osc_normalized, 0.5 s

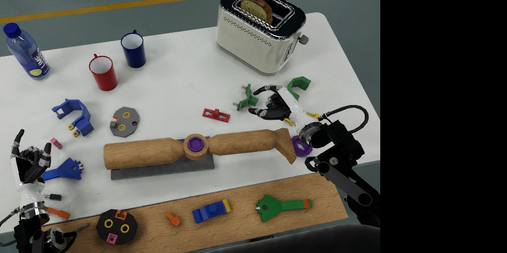R 506 -207 161, 49 87 -1, 87 -49 -7, 47, tips -59 118 178, -63 185 194, -64 126 142, -82 132 131, -102 138 120. L 495 342 157, 68 -45 58, 67 69 -25, 92, tips 17 99 181, 14 222 182, 28 136 142, 50 141 136, 71 145 129. Camera 98 30 867, 46 -8 -89, -17 -99 0

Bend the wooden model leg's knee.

[0.081, 0.047, -0.053, -0.156, 0.054, 0.032, 0.23, 0.001, 0.017, -0.004, -0.006, -0.029, 0.002, 0.000, 0.000, 0.000, 0.000, 0.000, 0.000, 0.000, 0.000, 0.000, 0.000, 0.000, 0.000, 0.000, 0.000, 0.000, -1.00, 0.000, 0.000, 0.000, 0.000, 0.000, 0.000, 0.000, 0.000, 0.000, 0.000, 0.000, 0.000, 0.000, 0.000, 0.000]
